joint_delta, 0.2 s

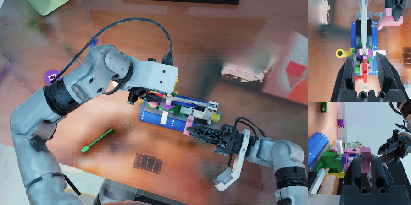R joints -38 -45 44 28 -77 -65 -52, 244 -41 128, 2 100 -3, -1 3 100, 14. L joints -69 53 -47 -1 -31 47 -69, 299 38 170, 3 -65 -76, -100 -3 -2, 28. Camera 97 3 961, 22 6 -97, 26 -96 0

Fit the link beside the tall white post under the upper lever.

R498501500499500500495486 L499500500500500500500499
